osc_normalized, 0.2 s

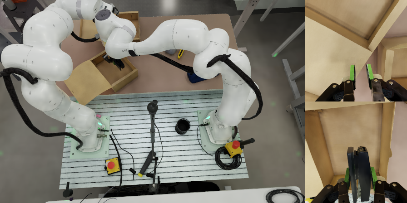R 333 203 127, -1 1 -100, 58 -81 -1, 37. L 526 279 140, 0 0 -100, -83 -56 0, 21. Camera -295 28 1081, 35 -2 -94, -6 -100 0

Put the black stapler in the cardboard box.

[-0.004, 0.034, 0.000, 0.003, -0.001, -0.016, 1.00, 0.000, 0.000, 0.000, 0.000, 0.000, 0.000, 0.51]
